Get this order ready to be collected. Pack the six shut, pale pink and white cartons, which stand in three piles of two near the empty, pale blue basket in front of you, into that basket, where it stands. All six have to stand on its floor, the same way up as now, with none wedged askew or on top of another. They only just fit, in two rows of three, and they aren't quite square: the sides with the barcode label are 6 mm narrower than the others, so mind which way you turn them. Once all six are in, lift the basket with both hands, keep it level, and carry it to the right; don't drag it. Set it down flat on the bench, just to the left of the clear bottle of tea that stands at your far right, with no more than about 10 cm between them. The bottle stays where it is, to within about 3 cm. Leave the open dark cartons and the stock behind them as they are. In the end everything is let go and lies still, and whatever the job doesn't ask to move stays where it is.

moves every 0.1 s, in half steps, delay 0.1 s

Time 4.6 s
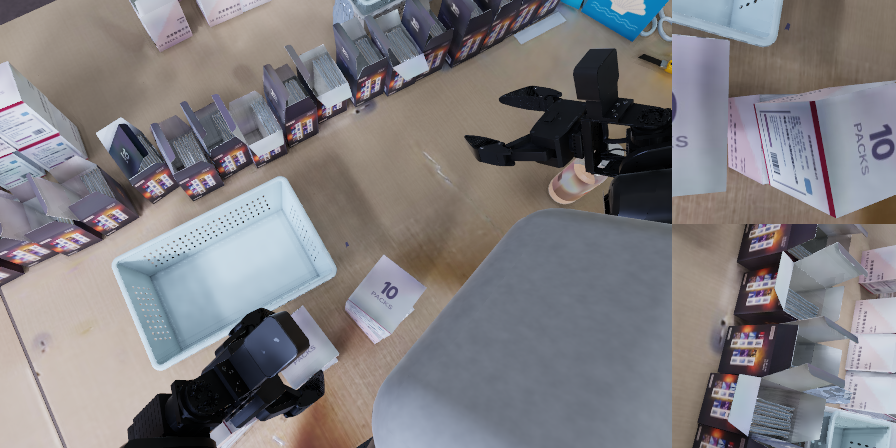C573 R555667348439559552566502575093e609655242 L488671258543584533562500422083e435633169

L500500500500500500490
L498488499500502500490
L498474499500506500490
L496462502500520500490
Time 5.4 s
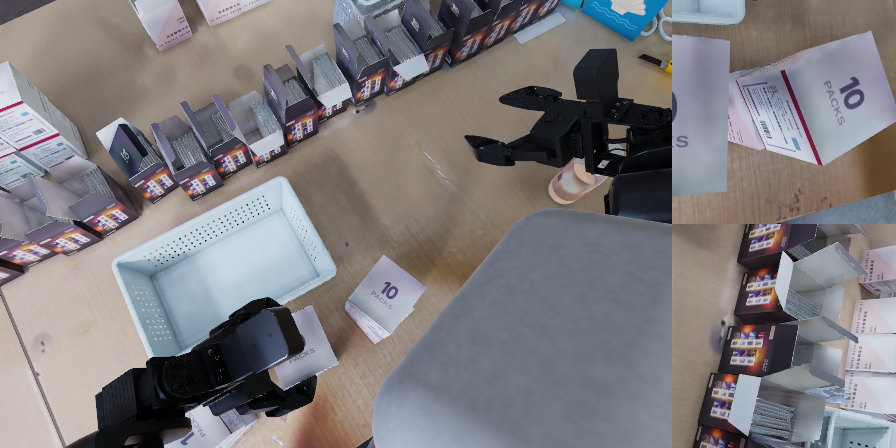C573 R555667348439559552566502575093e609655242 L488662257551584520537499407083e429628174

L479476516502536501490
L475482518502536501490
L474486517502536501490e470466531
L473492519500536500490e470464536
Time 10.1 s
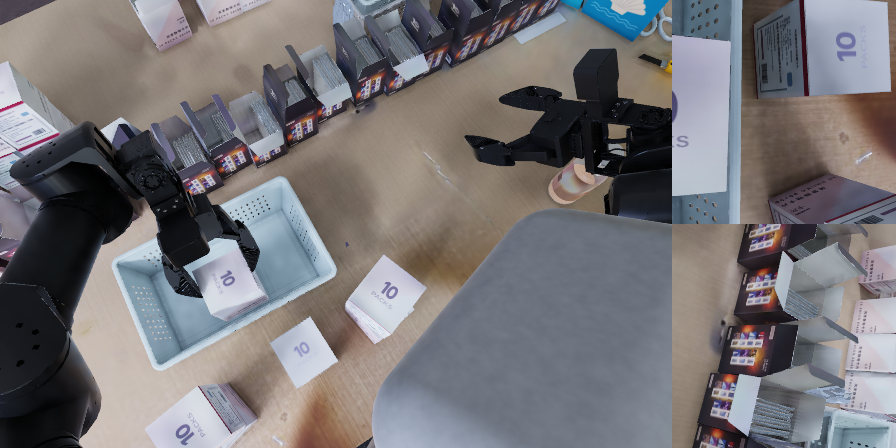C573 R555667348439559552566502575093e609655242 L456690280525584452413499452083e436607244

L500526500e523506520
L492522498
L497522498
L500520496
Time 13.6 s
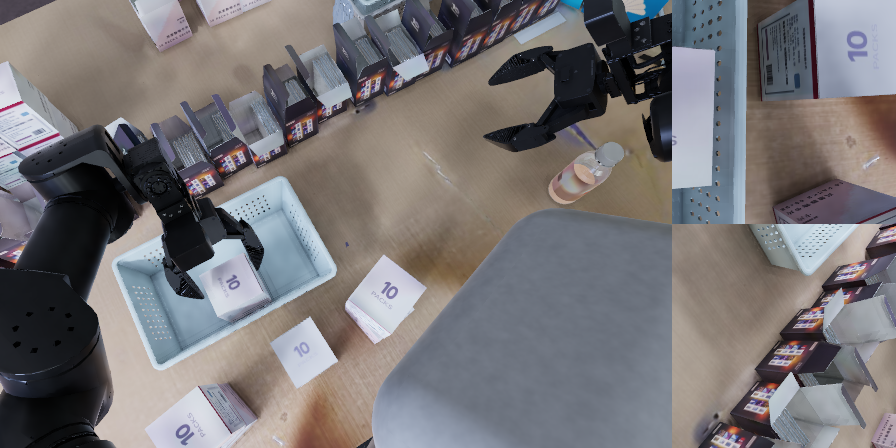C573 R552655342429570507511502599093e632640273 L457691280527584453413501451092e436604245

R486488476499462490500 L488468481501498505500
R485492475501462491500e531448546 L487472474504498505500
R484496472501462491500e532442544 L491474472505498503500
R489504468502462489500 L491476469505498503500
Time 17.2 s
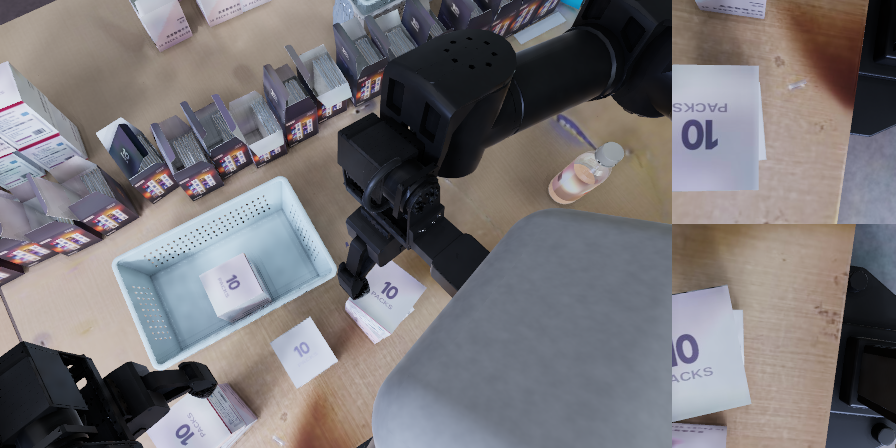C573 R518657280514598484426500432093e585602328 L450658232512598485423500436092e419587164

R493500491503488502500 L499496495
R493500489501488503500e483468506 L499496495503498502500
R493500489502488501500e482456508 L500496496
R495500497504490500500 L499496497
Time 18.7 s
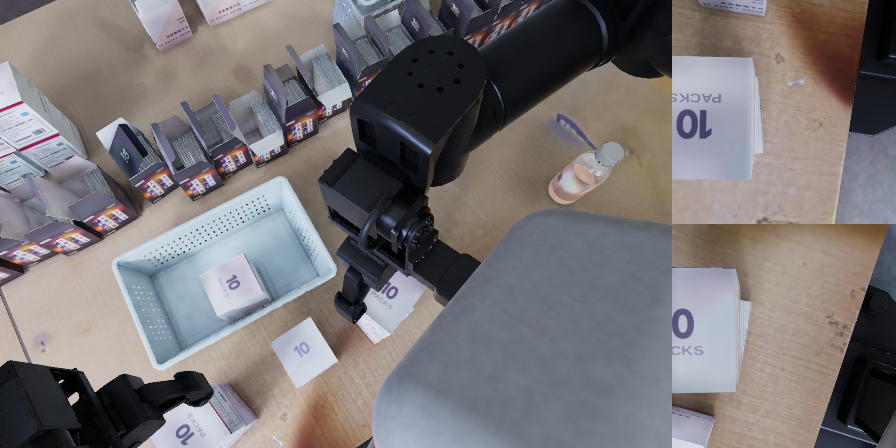C573 R516658277513598489437500422093e578590329 L449658230511598487424500435092e420588160

R509540493502498501500e497494501 L504542489
R512558488e496498500 L506558485
R514554492 L509558484
R511546493 L509550489
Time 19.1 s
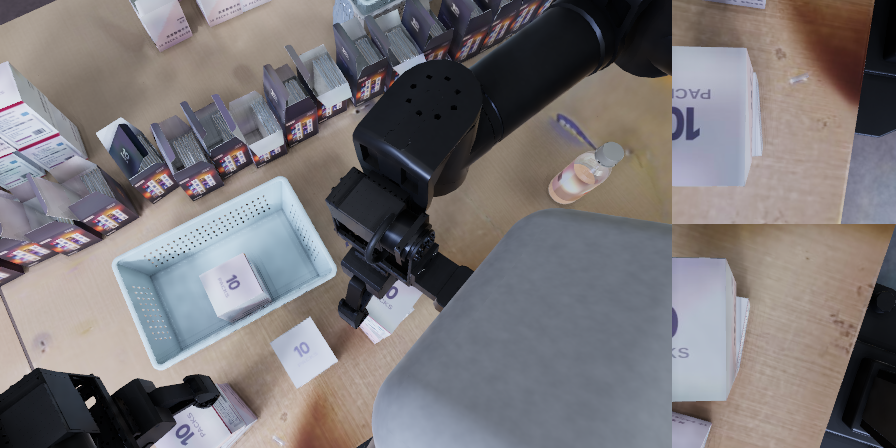C573 R517667276513599490437500422093e578590329 L450667229511599487424500435092e420589160

R509534493 L505536491
R506526494 L502528492
R502514497501500498480e493496500 L500516496499500502480
R502506497501500498480e493492500 L499506497499500502480
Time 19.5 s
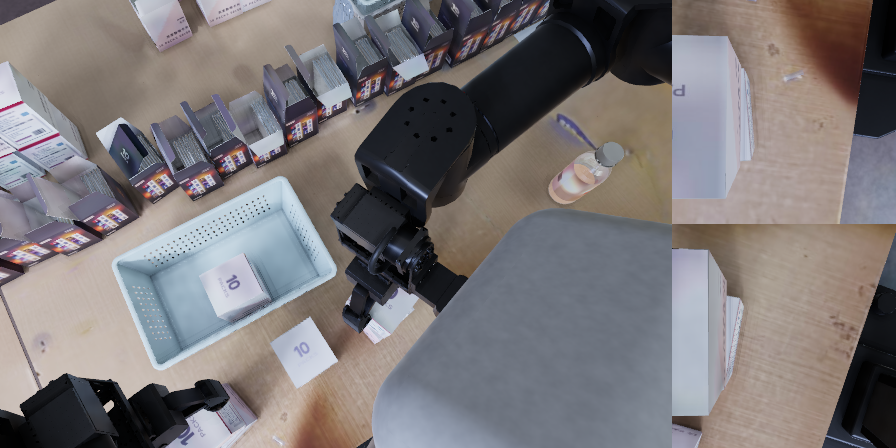C573 R518672274513599490437500422090e578592329 L451672228511598487424500435090e421590160

R500500500500500500483 L500502500500500500483
R500502500500500500490 L500502500500500500489
R500502500500500500490 L501502498500500500490
R501500498500500500490 L501502498500500500490
R501488498 L500490500
R500476500 L500478500
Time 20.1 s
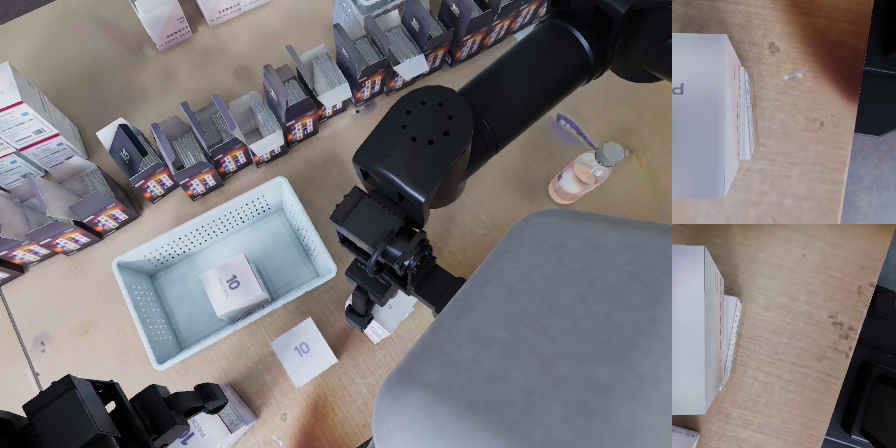C573 R519671274514598489437500422083e576591329 L451671227511598487424500435083e420589161

R474464513500506500490 L490468524500504500490
R450460522500512500490 L480462549500506500490
R432476529501516503490 L469478565501508503490
R431494531501516503490e461484495 L467496569501508503490
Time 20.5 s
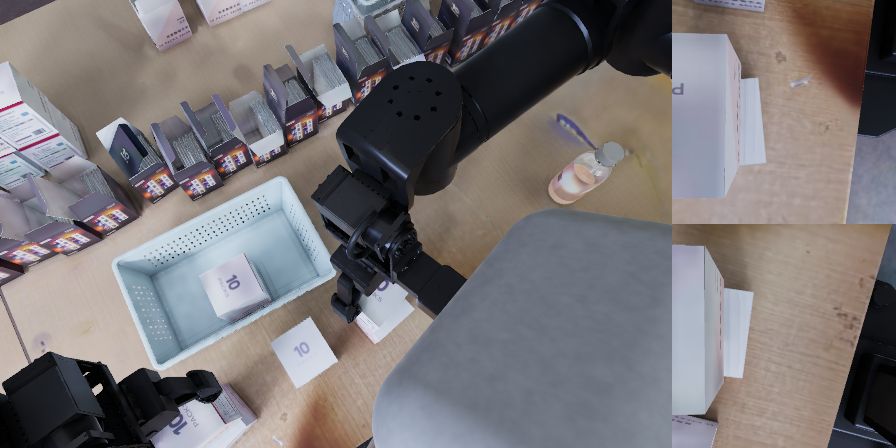C573 R511666278513598488432500427083e573588329 L448665235511598486421500438083e417586168

R434502529502516501490e460488493 L471502562499508502490
R436502530503516499490 L472504563499508502490e482490573
R434504529500516500490 L473506565500508500490e487496574
R437504528500516500490 L476506565500508500490
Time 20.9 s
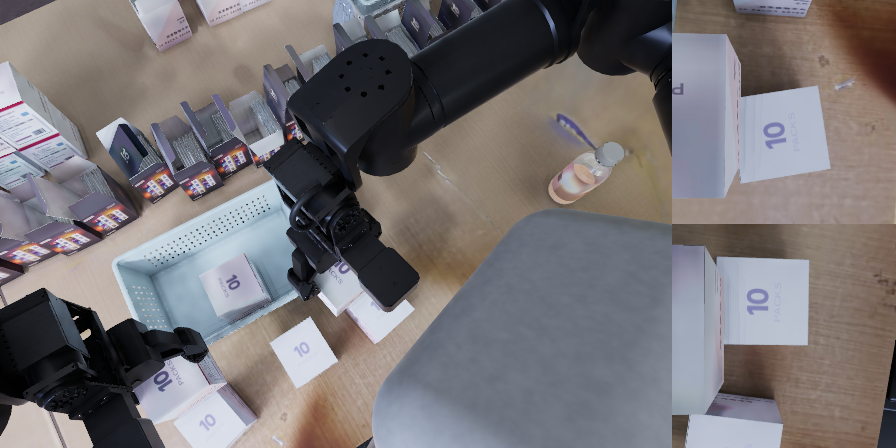C573 R498666284511599487424501435083e566587327 L442666248510598486418500443083e413582182

R438504526500516500490 L475504562500508500490
R443502522499514502490 L477504558500508500490
R449502519499512502490 L479504551
R459502515498510499490 L485504542500504500490
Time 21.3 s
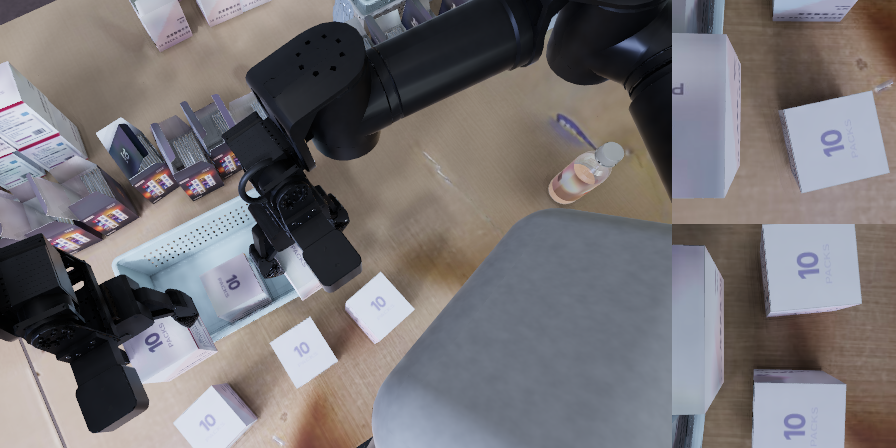C573 R486667290510599486417500444083e559588325 L437667260509599485415500447083e413580195

R476502505498506499490 L491504523
R481502505500504500490 L492502518500502500490
R481500505500504500490 L492502521500504500490
R480500507500506500490 L493502524
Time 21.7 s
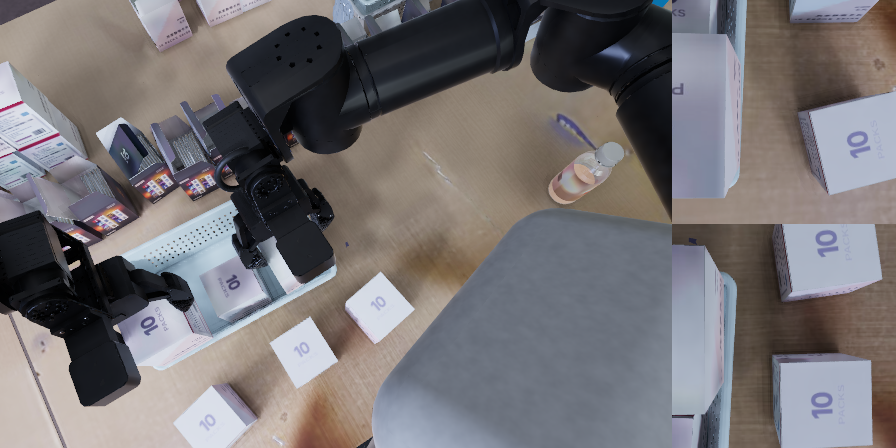C573 R482667291509599486415500447083e556589324 L436667264509599485414500449083e413580200

R484500504 L493504519e501510522
R487500502 L494504515e502512517
R488500500499502502490 L497502512498502499490
R487500502 L497500512
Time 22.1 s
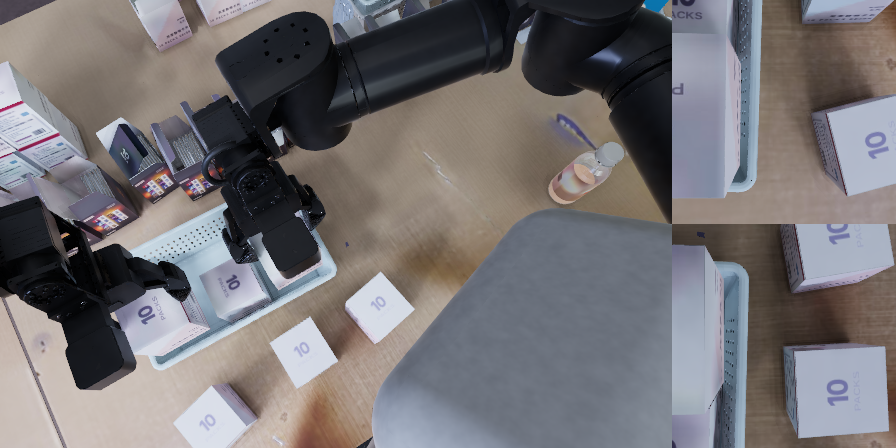C573 R479668293509599485414500449083e554589323 L435667266509598485413500450083e413581204

R487500502500504500490e489492496 L496502514
R487500502e489490496 L496502511
R494500503 L499502509
L501502505
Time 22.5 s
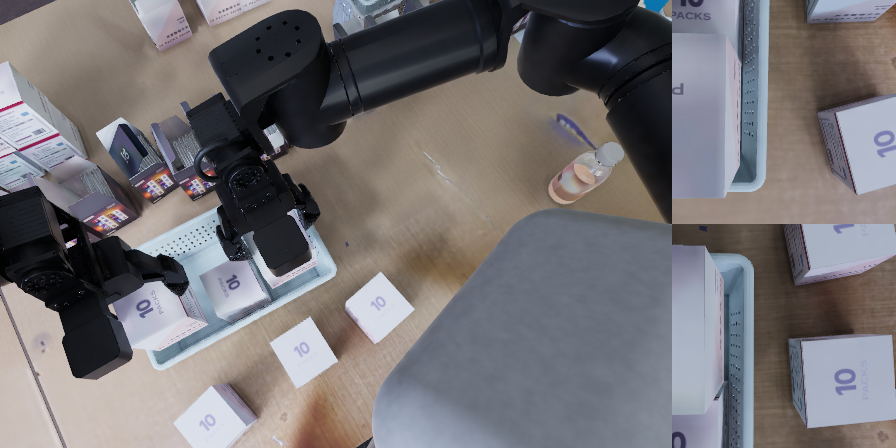C573 R477668293509599485413500451083e552588323 L434667268509598485413500450083e413581206

hold
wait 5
R497514501 L497514501501502503490
R495528501497500501490 L496528502
R500554500 L497552501
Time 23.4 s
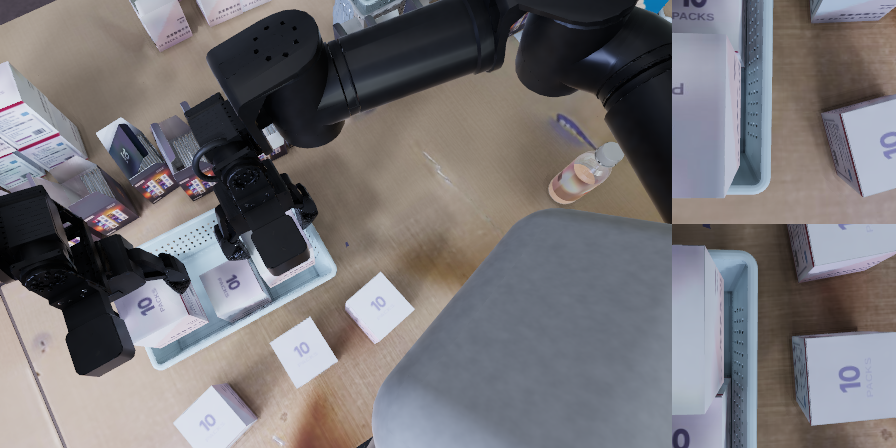C573 R476670293508598485413499450083e552590322 L434670269508599485413500451083e414582207

R502572501 L497568501
R505572499 L498568499
R505570499e495552488 L498566499
R503564499e495552488 L497562501
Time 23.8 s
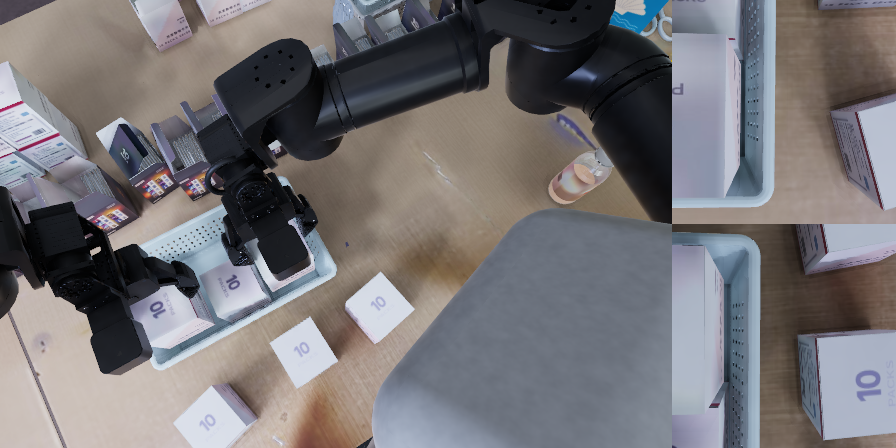C573 R476685294508599485413499451083e550597320 L433685270508599485413500451083e414588210

R503558495 L499554497
R500544496 L500542500e505532508
R503532499 L500530500e504526505
R503528499 L500524500
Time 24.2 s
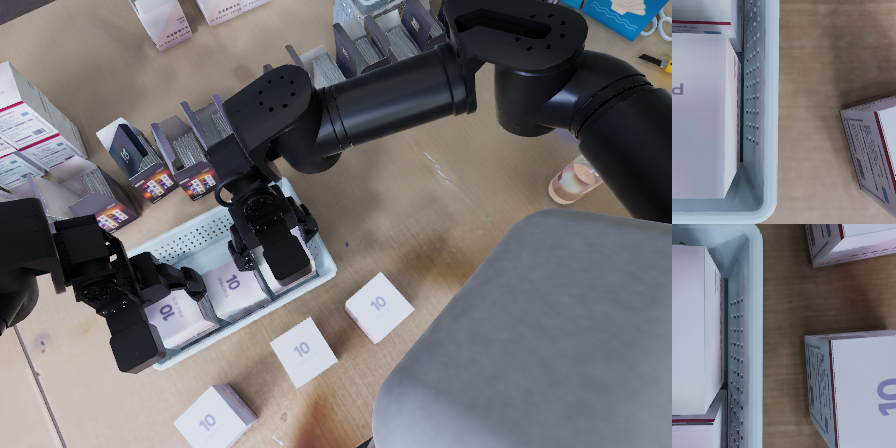C573 R476692294508598484413499451083e549603319 L433692269508599485413500451083e415592212

R503526499 L499522502
R504524498e501526491 L497520501
R503520499e502526492 L498516499
R502516497 L498514499
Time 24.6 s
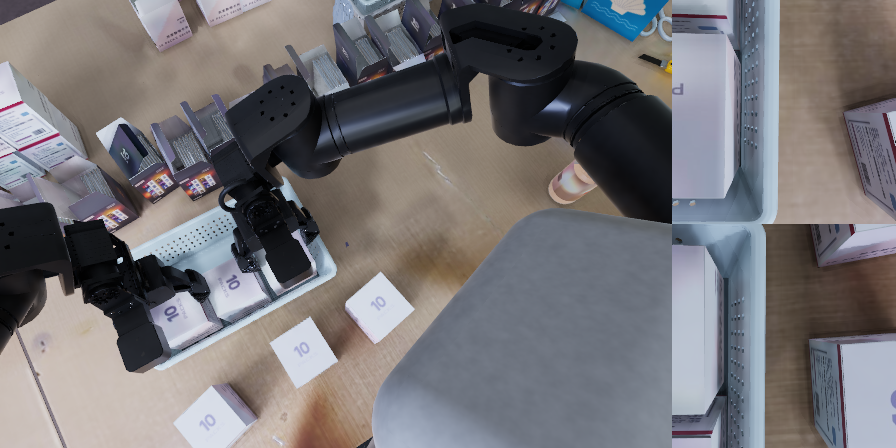C573 R476696294508598484413499451083e549605318 L433696269508598485413500451083e415594213

R501512498 L497512501
R501512498 L497512501
R501514498 L497512501
R504514498 L497510501
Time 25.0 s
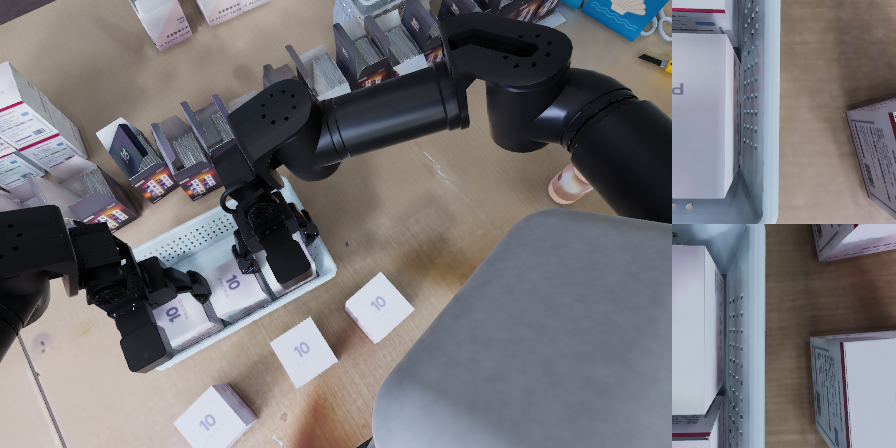C573 R476698294508598484413499451083e549607317 L433698269508598485413500451083e416595213

R504508498 L497506501
R503506499
R503504499
R503504499
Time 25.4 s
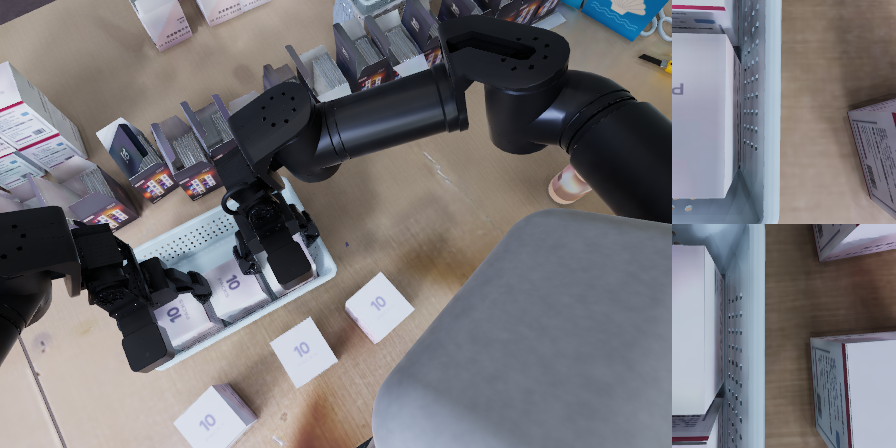C573 R476699294508598484413499451083e549607317 L433699269508599485413500451083e416595213

R503504499
R503504499
R503504499
R502504497
R502504497
R501502498
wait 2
R503502499501500498514 L500500500500502500514
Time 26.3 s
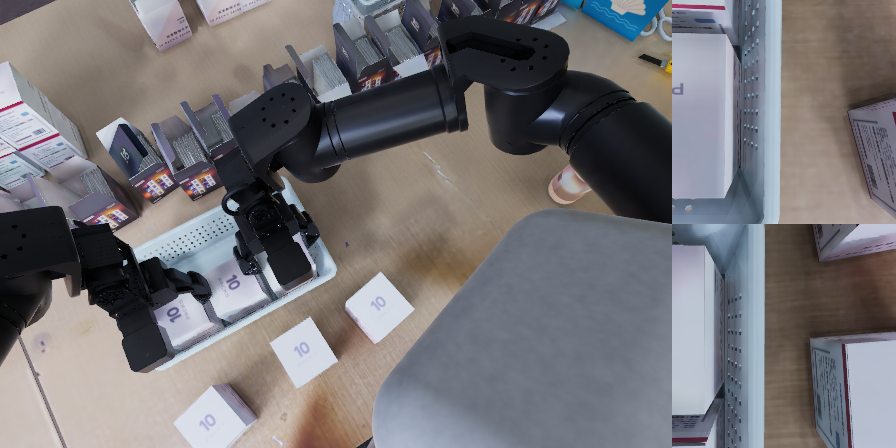C573 R476699294508598484413499451083e549608317 L433699270508599485413499451084e416595214

R503502499501500498510 L500500500500502500510
R501500498500500500508 L501500498500500500508
R500500500
L504498498
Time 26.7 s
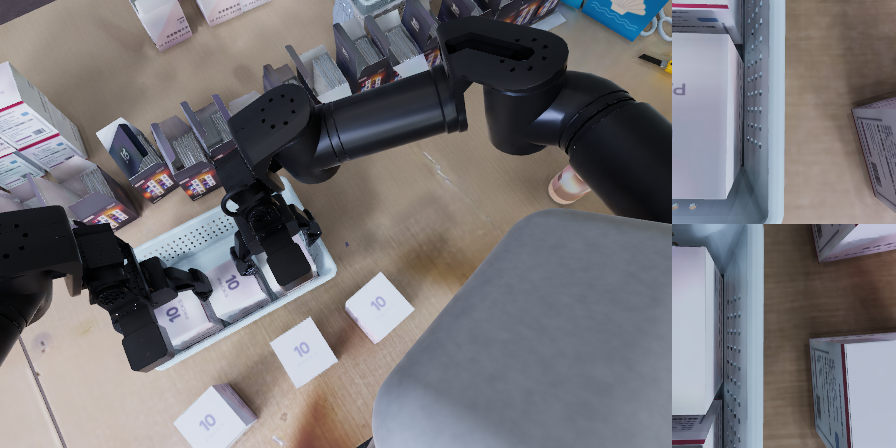C573 R476699294509598484413500451092e549608317 L433699270507599485413499452092e416595214

L504498498
L504498498
L504498498
R502490501 L504484498
R502478501 L504468498
R502456501500508500500 L501452498501488498500
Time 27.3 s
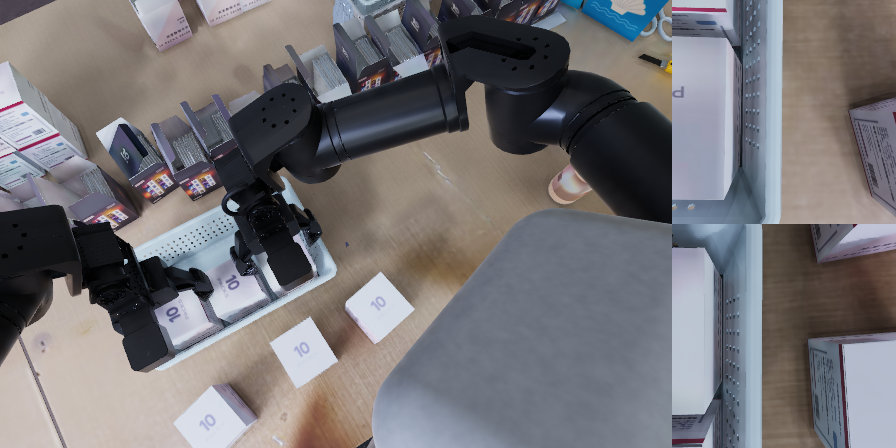C573 R477696294508598484412500452092e551606318 L433695270508599485413499450092e415594211

R502438501502516501500 L503442499501476498500
R509434501502524501500 L506446497500466500500
R516438500502528501500e545492522 L512452495500464500500
R530450501502530501500e554496523 L519462491501464498500
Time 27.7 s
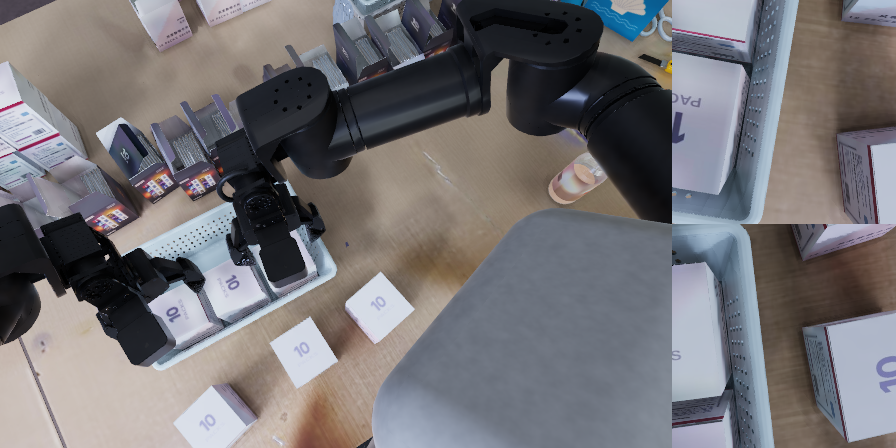C573 R479684295505599484405500470092e558603322 L435685269511599487428499430092e413590204

R537458496502532501500 L524466491501462498500
R552470498502530501500 L532472489501462498500
R558476500502530501500 L538476487501464498500
R568488503502530501500 L544484484501464498500e500510456
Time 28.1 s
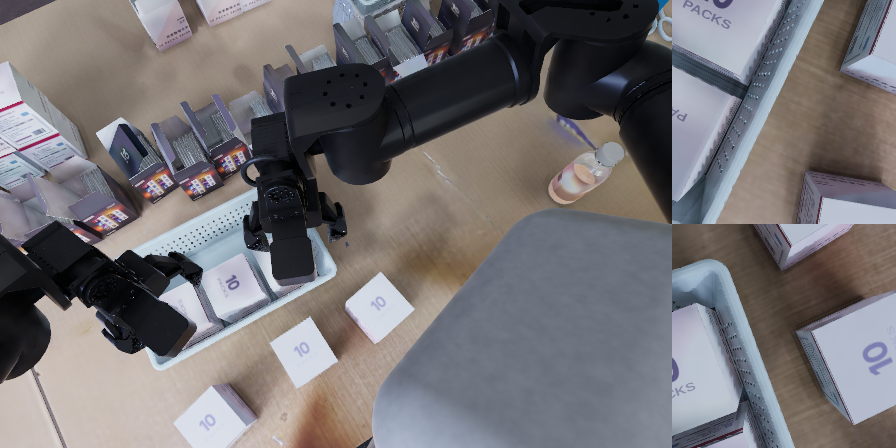C573 R489678296501599485400500494092e570602326 L441681268514599491451499413092e413590195

R572494500500528500500 L547490484501464498500e502514462
R548498498501518498500 L534498485499480497500
R546498497501518498500 L539500486499480497500
R563500500502526501500 L546504485501468498500
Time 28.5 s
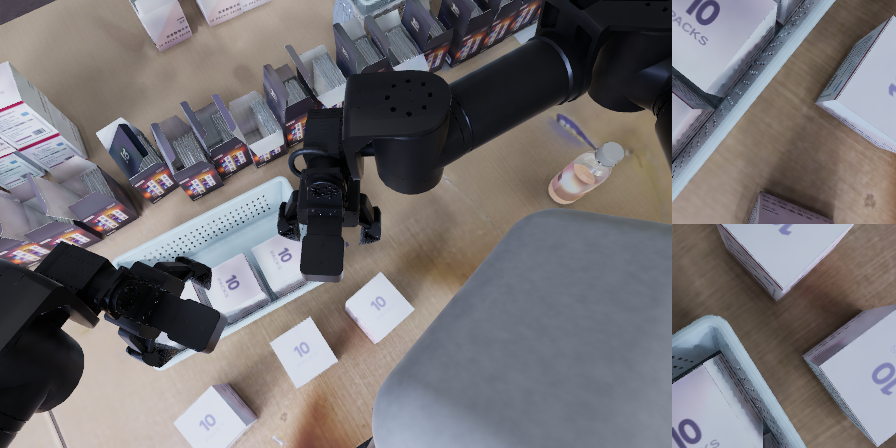C573 R500678296498599487401500511092e582602328 L448680266516599495470500404092e413591190

R550502502500518500500 L540502484499480497500
R550500497501516498500 L541502482498480499500
R562498502501526498500 L547506484498468499500
R548500498500518500500 L542504483499482497500
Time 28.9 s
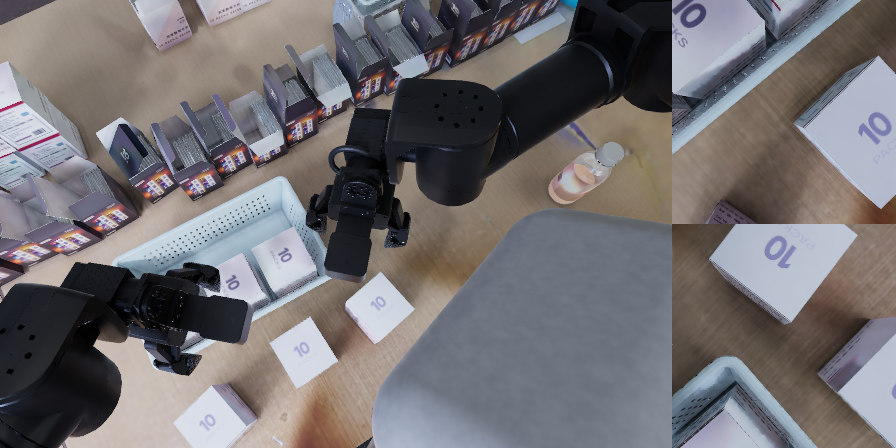C573 R510678297497599488403500526092e590602327 L454681264516599498488500401092e413592189

R548500498500518500500 L541502485499482497500
R562498502501526498500 L549504485501470498500
R548500501501518498500 L543504486499480497500
R548500498500518500500e544510489 L544504484499480497500
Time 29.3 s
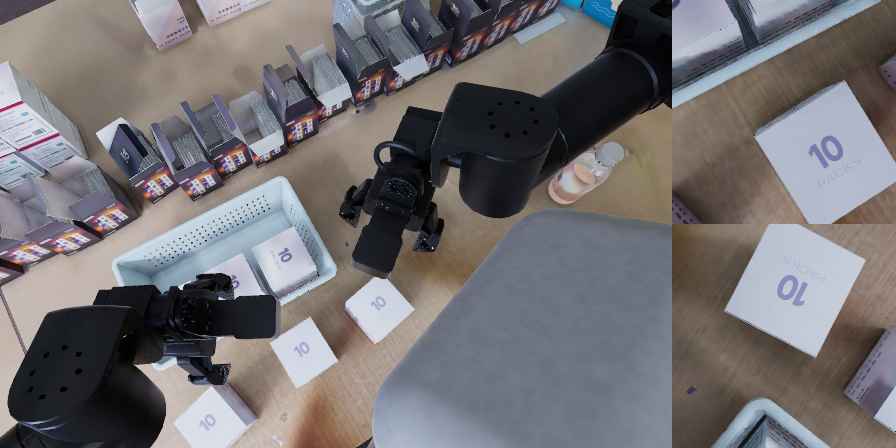C573 R520677298495599489408500539092e600603326 L462682261517598500504500400092e413594191

R563500503501528498500e557510482 L548504486500470500500
R550502497499520497500 L544502484498482499500
R547500495500518500500 L545500487501482498500e506536525
R559498502500526500500 L548504486501470498500e513556533
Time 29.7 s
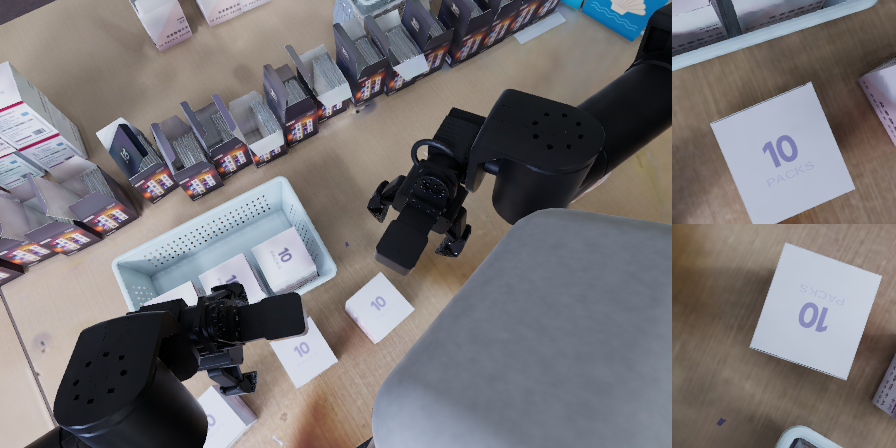C573 R531677299494599492417499556092e610603323 L469683259515599505527501404092e414600196

R548498501499518497500 L548502486500482496500
R540500498501514498500 L541500494499486497500
R542500499501518498500 L536502491500480500500
R543500498498518499500 L543502490502482497500
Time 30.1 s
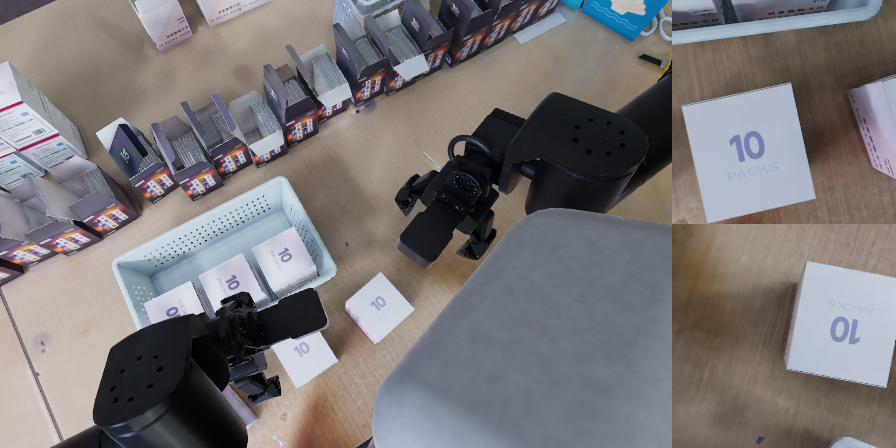C573 R539677300494600493424500565092e617603320 L475684256515599506539500408092e416605201

R532500498500512500500 L530498497501486498500
R529500498500510500500 L520494505502482501500e498460559
R523500497500508500500 L520492505502482501500e502472552
R520500498499508497500 L521490503502484501500e503482541
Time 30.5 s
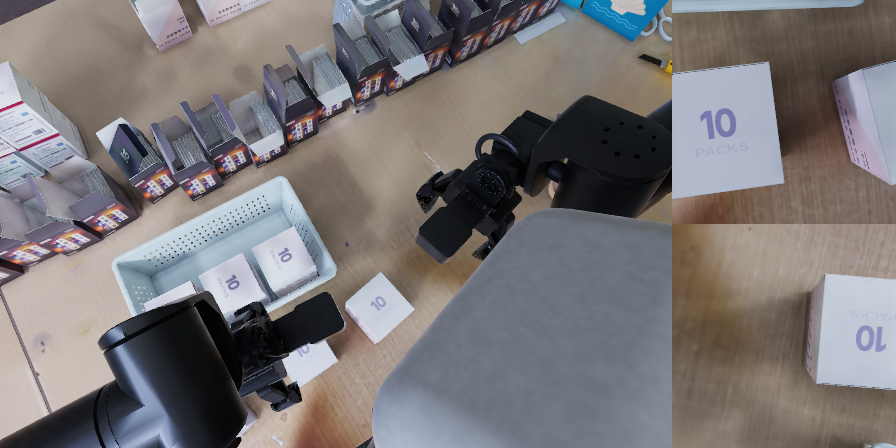C573 R545677300493600494430499571092e622602318 L480685255516598508546500411092e417605208

R515500497499506497500 L517492503500486500500e503486530
R513500498498506499500 L513496505500490500500
R513500498e516508489 L509500501500492500500
R514500499500504500500 L513502498501492498500e497476510
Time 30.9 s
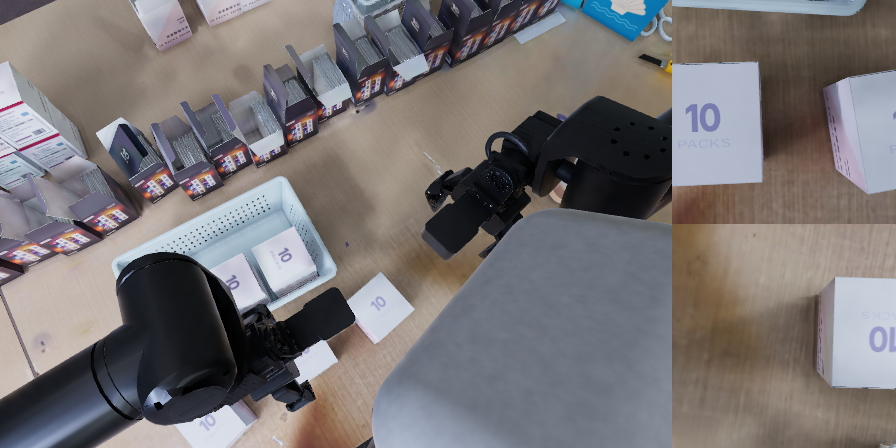C573 R547677300493600494432500574092e624602316 L483684255514599509552500415092e417602213

R515502495500506500500 L511502497501492498500e494466510
R509500496 L500502496
R504500498 L499500497
hold
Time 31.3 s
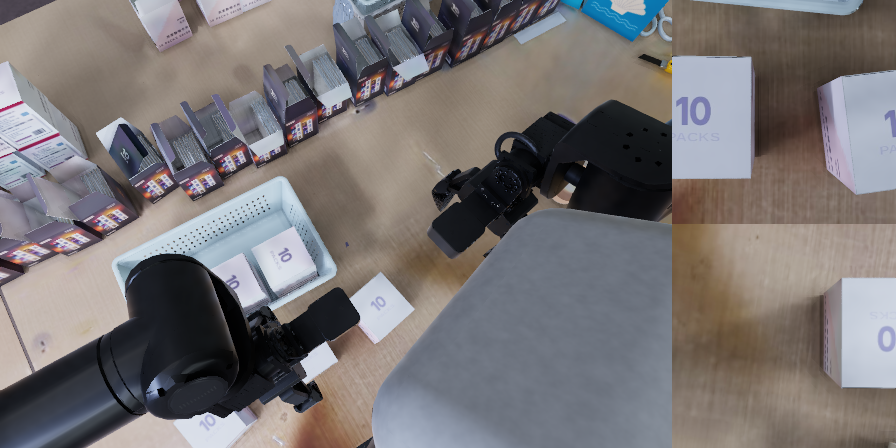C573 R549677300493600495434499576092e626603315 L484684254515598510555501416092e417599214

hold
hold
hold
hold
hold
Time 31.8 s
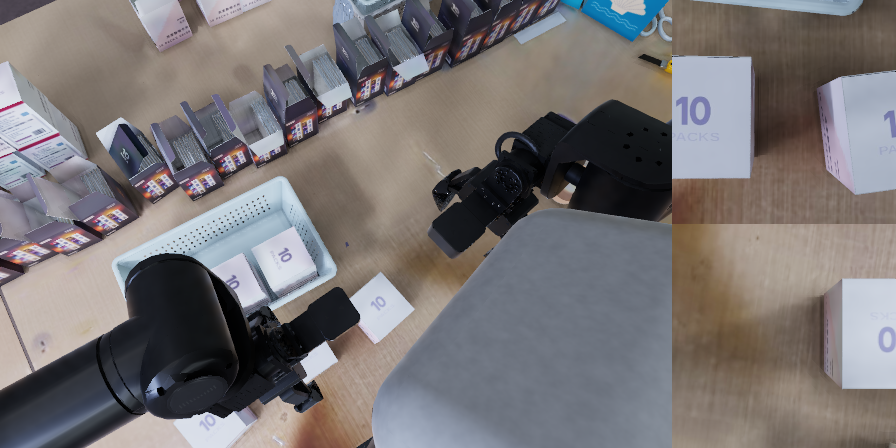C573 R549677300493600495434499576092e626603315 L484684255515598510555500417092e417600214

L503510499
L503520499
L507542500
L514560499496500500500e508512518
L515558495e508506521
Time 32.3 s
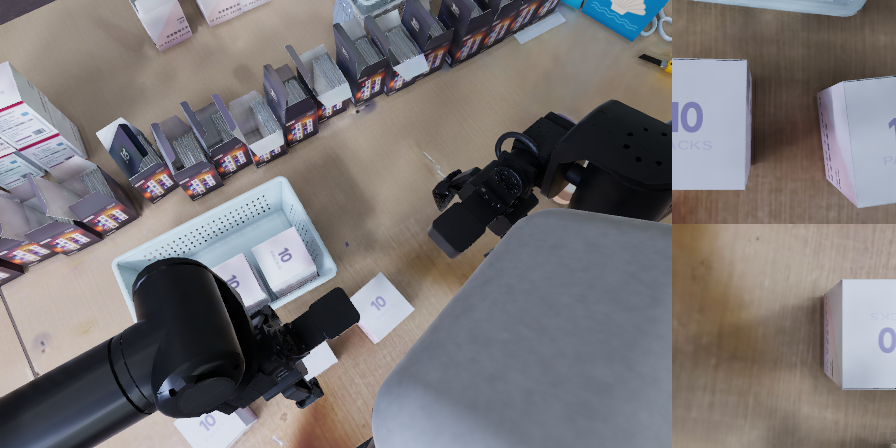C573 R549677300493600494434500576092e626603315 L486692255515598510556500417092e417602215

L505550499
L505536499
L508528495
L505514499500502500480e501496505
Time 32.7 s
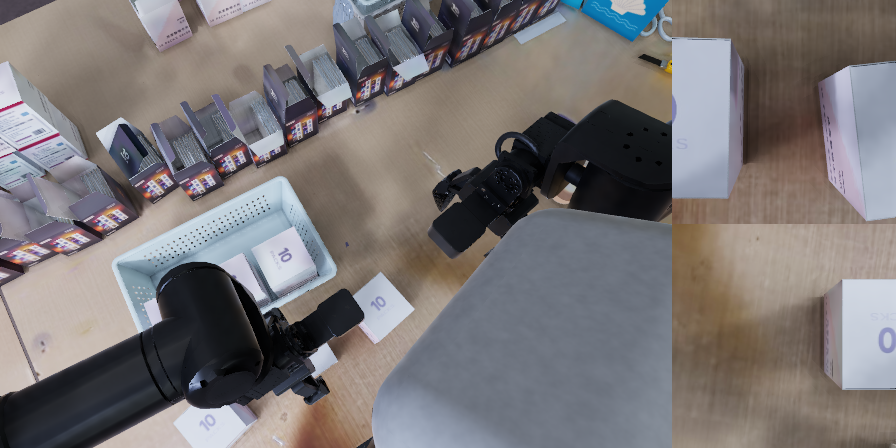C573 R549677300493600494434500576092e626603315 L486700256514599509556500417091e419604217

L504506498500500500480e499490506
L500500500500500500483
L501502498500500500489
L501502498500502500490
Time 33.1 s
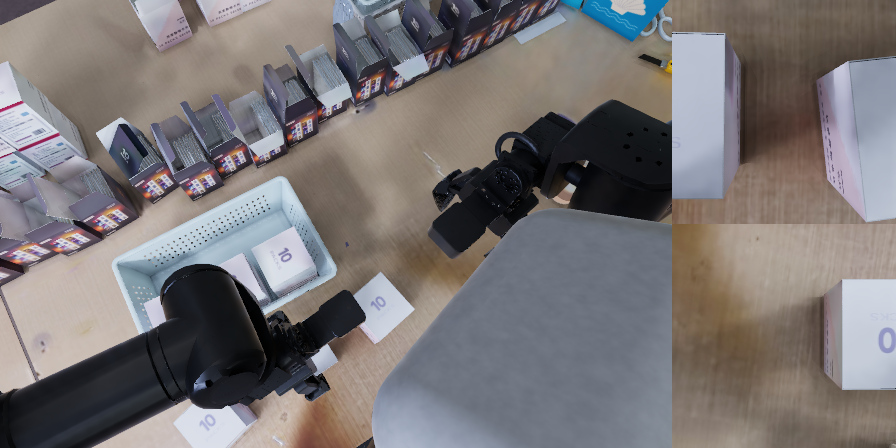C573 R549677300493600494434500576092e626603315 L487700256515598509556500417083e419603218

L501502498500502500490
L499488497
L499474497500504500490
L498448503500518500490
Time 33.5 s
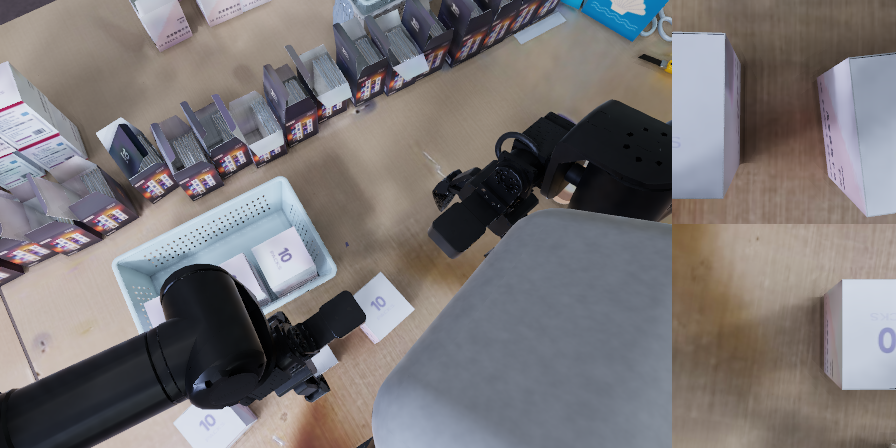C573 R549677300493600494434500576092e626603315 L487696255515599508553498415083e418600218

L496432507502530501490
L493426517504538500490
L491428516503540499490e492414502
L484434516503538502490e493408491
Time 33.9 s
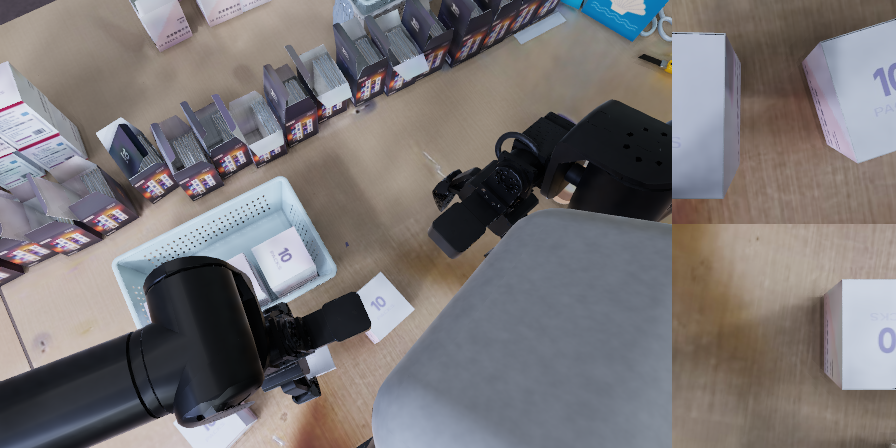C573 R549677300493600494434500576092e626603315 L486683257518598504529498404083e417588218

L478440517503538502490
L477446519502538501490
L473452519501536503490
L468460523501536503490
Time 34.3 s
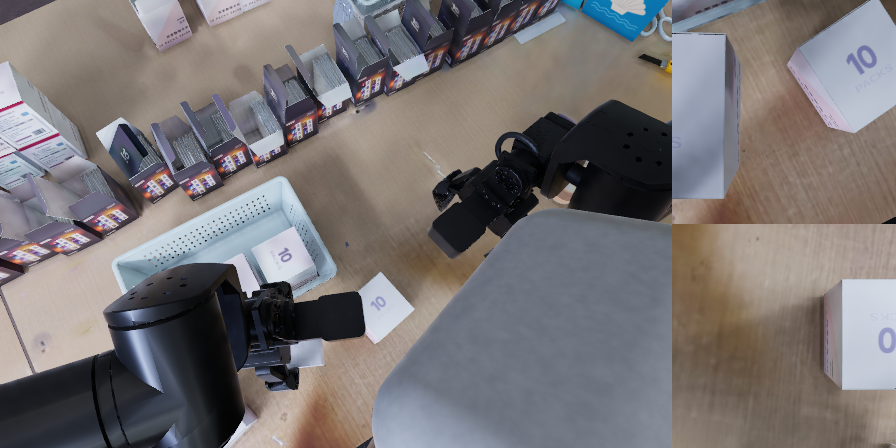C573 R549677300493600494434500576092e626603315 L483673260518598500504499400083e416575215

L465464528502536501490
L459470534501534503490
L457474537501534503490
L456480544502536501490
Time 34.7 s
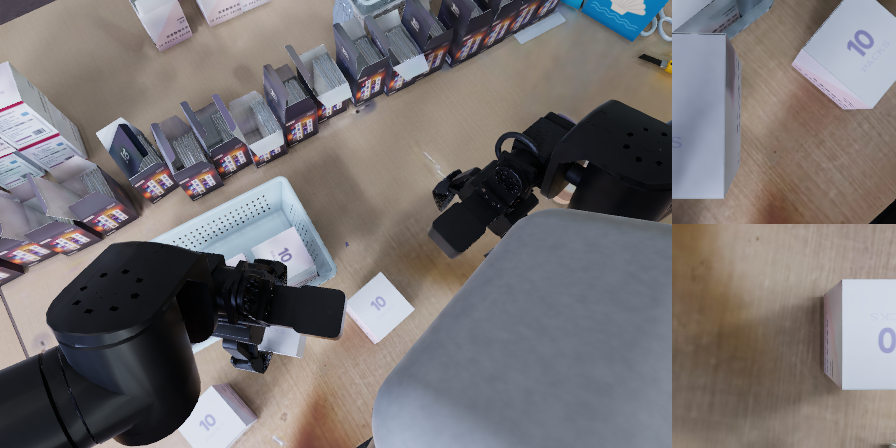C573 R549677300493600494434500575092e626603315 L477666267517598495476500403083e416568210

L452486546500534500490e498510499
L449492551500534500490e498518511
L450496554502534501490
L449502556502534501490
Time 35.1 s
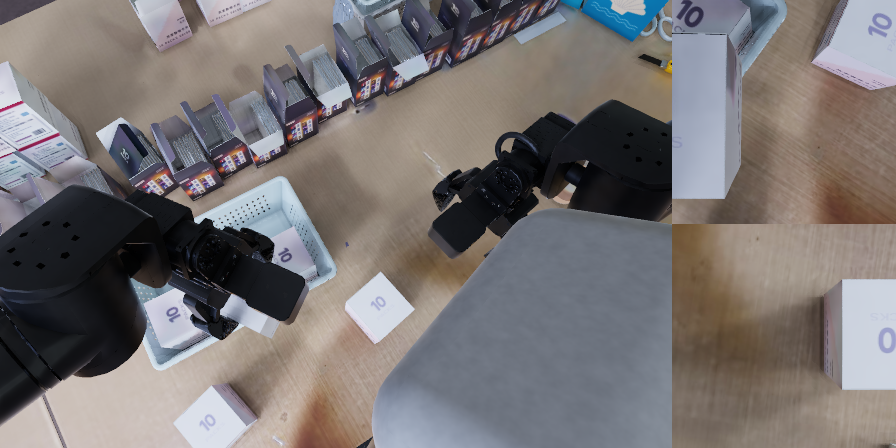C573 R549677300493600494434500575092e626603315 L467664276515598491451500413083e416569212

L448504557500534500490
L463506539500520500490
L465506540501520503490
L459508546500530500490
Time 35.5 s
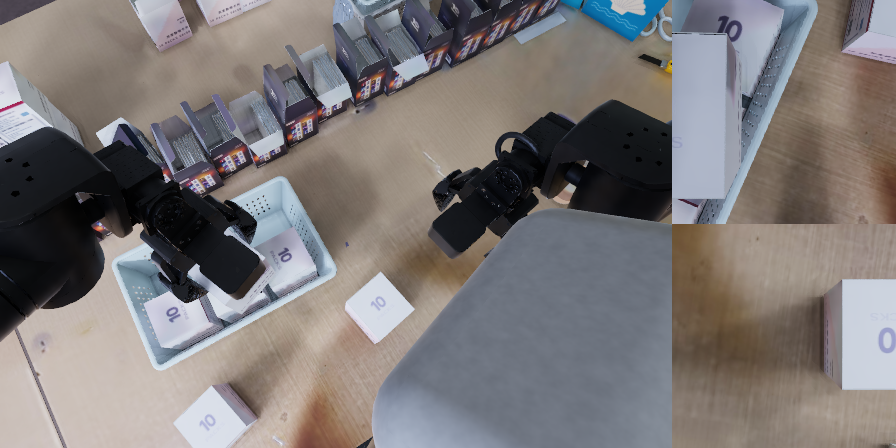C573 R549677300493600494434500575092e626603315 L458665286513598488432500427083e418572220

L463506543500522500490e512528539
L465508540499518502490e511530537
L473508538500522500490
L470506538502520501490
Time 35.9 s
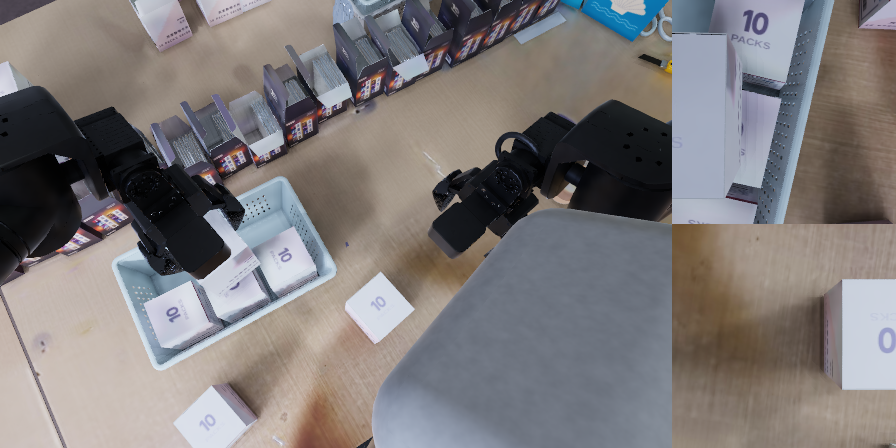C573 R549677300493600494434500575092e626603315 L452666292511598486422500437083e421575227

L477506528502514501490
L482504522500510500490
L486504520500510500490
L487504518500508500490
